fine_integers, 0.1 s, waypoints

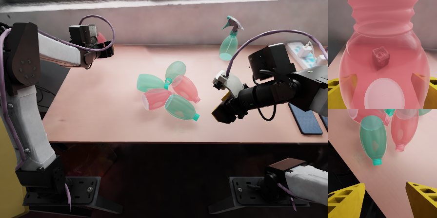R 224 -180 129, 38 45 -81, 78 -63 1, 61. L 587 300 107, 91 4 -41, 7 -100 7, 80. Camera -87 -6 545, 59 1 -81, 0 -100 -1
22432,-18006,12915,-24975,-11922,-8147,6087,58742,30016,10665,26177,1502,17001,8015

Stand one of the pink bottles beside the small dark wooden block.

22180,-16378,11763,-24197,-12505,-8242,6008,60028,31387,9741,25088,430,18871,7499
